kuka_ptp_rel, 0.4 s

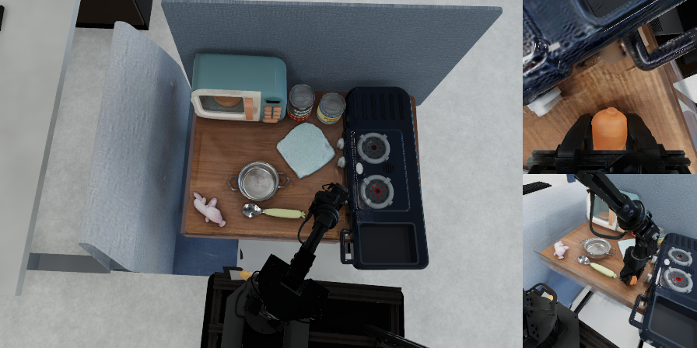R joints -26 3 34 2 51 -96, 237 -113 24, -1 1 -100, -92 38 1, 32. Camera 55 18 959, 27 3 -96, 11 -99 0

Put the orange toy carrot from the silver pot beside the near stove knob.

PTP_REL {A1 0.04, A2 -2.85, A3 -1.76, A4 -0.43, A5 4.26, A6 0.35}
GRIP(45.9)
